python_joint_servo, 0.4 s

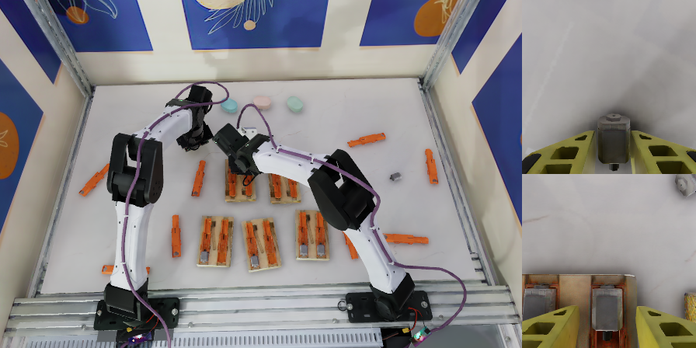R joints 46 131 102 -37 20 41, 410 35 32, 50 3 -86, 3 -100 -2, 36. L joints -16 134 107 -47 -13 -40, 502 202 14, 31 15 -94, 45 -89 0, 19. Camera -178 -4 954, 51 0 -86, -3 -100 -2
right.servo_j([0.808, 2.290, 1.781, -0.652, 0.353, 0.711])
right.gripper.move(0.036)
left.servo_j([-0.279, 2.338, 1.863, -0.829, -0.222, -0.698])
left.gripper.move(0.019)

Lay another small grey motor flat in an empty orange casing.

right.servo_j([0.806, 2.260, 1.800, -0.680, 0.346, 0.709])
left.servo_j([-0.279, 2.331, 1.880, -0.852, -0.221, -0.695])
left.gripper.move(0.009)
